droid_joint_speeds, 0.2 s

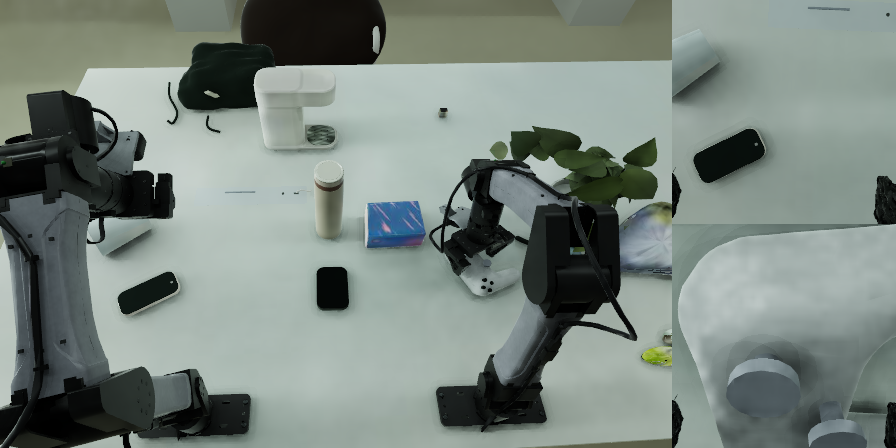R joints -1 106 74 -68 6 -27, 288 -301 49, -18 -10 -98, 44 -90 1, 94. L joints 12 76 99 -84 5 9, 273 327 307, 48 1 -88, 2 -100 0, 94. Camera -118 35 826, 55 -3 -83, -4 -100 2

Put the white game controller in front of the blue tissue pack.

[-0.01, 0.05, -0.07, 0.12, 0.00, -0.01, 0.00, 0.00, 0.00, 0.00, 0.00, 0.00, 0.00, 0.00]
